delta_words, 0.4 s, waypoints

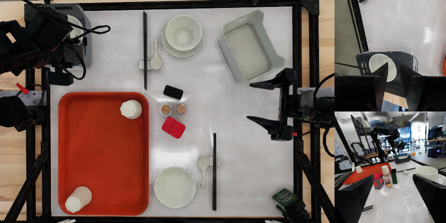R 206 523 26, -99 6 14, 15 17 97, 79. L -295 581 184, 4 93 36, -9 36 -93, 19. Camera 697, -3 100 0, 100 3 0

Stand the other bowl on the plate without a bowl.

R right 0 open 1 L left 50 down 14 near 2 ccw 6 open 1
